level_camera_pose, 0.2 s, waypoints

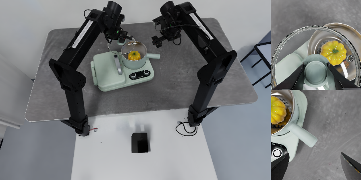R 139 582 587, -13 94 32, 87 -4 49, 73. L -89 571 607, 22 85 47, 91 -1 -41, 30. Camera 816, -2 89 46, 100 2 0
R535646397487594532587496549073 L478643402522585547591499459030

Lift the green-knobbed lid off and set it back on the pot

R542644396489594533590495543076 L484644403523586545589500455000
